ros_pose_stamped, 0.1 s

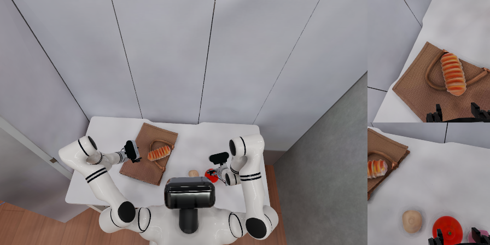R 313 -145 166, 41 13 -90, 30 -95 0, 54. L 383 293 182, 49 -29 -82, -84 -39 -37, 54. Camera -108 29 1351, 52 1 -85, 5 -100 2
right_pose: {position: {x: 0.3129, y: -0.1453, z: 0.1657}, orientation: {x: -0.964, y: -0.151, z: -0.218, w: 0.033}}
right_gripper: {position: 0.0540}
left_pose: {position: {x: 0.3828, y: 0.2931, z: 0.1822}, orientation: {x: -0.778, y: 0.552, z: -0.298, w: 0.026}}
left_gripper: {position: 0.0540}

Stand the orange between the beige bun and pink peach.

right_pose: {position: {x: 0.3159, y: -0.1443, z: 0.1780}, orientation: {x: -0.963, y: -0.149, z: -0.223, w: 0.035}}
right_gripper: {position: 0.0548}
left_pose: {position: {x: 0.3831, y: 0.2928, z: 0.1824}, orientation: {x: -0.778, y: 0.552, z: -0.298, w: 0.026}}
left_gripper: {position: 0.0548}
